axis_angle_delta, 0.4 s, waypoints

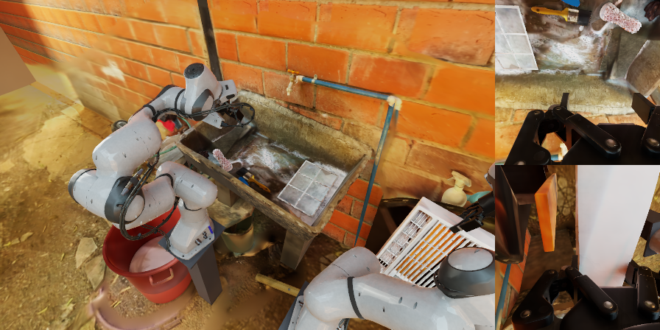R 431 -555 304, -18 29 -94, -96 14 22, 65. L 349 357 410, 50 -1 -86, 0 100 -2, 88. Camera -379 -241 1144, 55 39 -74, 58 -82 0

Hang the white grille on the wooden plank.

right position: 2.2 0.4 -5.7; rotation: 0.96 0.28 0.01 1.6; gripper: 2.5
left gripper: 8.9
